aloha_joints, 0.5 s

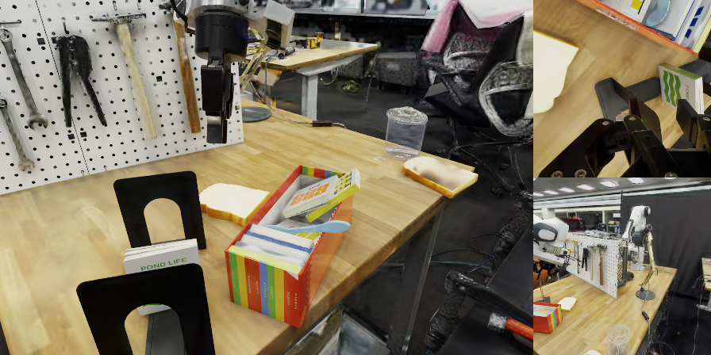R joints 38 29 -23 -108 40 120 -56, 538 251 196, -24 33 -91, -67 63 40, 40. Camera 125 516 393, 66 -57 -49, -67 -74 -3
[0.664, 0.507, -0.400, -1.890, 0.694, 2.097, -0.973, 0.46]

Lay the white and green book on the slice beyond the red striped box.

[1.050, 0.427, -0.423, -1.980, 0.324, 2.350, -0.640, 0.45]
